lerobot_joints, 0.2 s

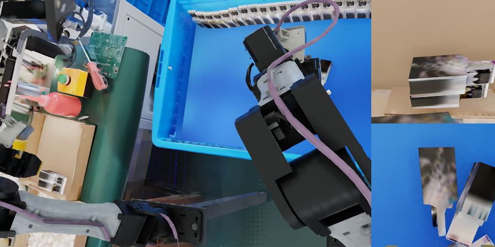R joints 30 120 60 -13 9 25, 354 -58 115, 32 1 -95, 5 -100 1, 43. L joints 68 114 98 -73 -12 79, 114 599 295, -19 9 -98, -20 -98 -5, 80. Camera 147 -192 882, 11 48 -87, 6 -88 -47
{"right_j1.pos": 29.6, "right_j2.pos": 120.1, "right_j3.pos": 59.6, "right_j4.pos": -12.6, "right_j5.pos": 8.8, "right_j6.pos": 25.3, "right_grip.pos": 45, "left_j1.pos": 67.6, "left_j2.pos": 114.2, "left_j3.pos": 98.5, "left_j4.pos": -73.3, "left_j5.pos": -12.2, "left_j6.pos": 78.7, "left_grip.pos": 85}

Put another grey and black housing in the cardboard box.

{"right_j1.pos": 29.3, "right_j2.pos": 120.0, "right_j3.pos": 59.8, "right_j4.pos": -12.8, "right_j5.pos": 8.8, "right_j6.pos": 25.4, "right_grip.pos": 46, "left_j1.pos": 68.1, "left_j2.pos": 115.8, "left_j3.pos": 97.4, "left_j4.pos": -74.8, "left_j5.pos": -12.7, "left_j6.pos": 79.3, "left_grip.pos": 70}
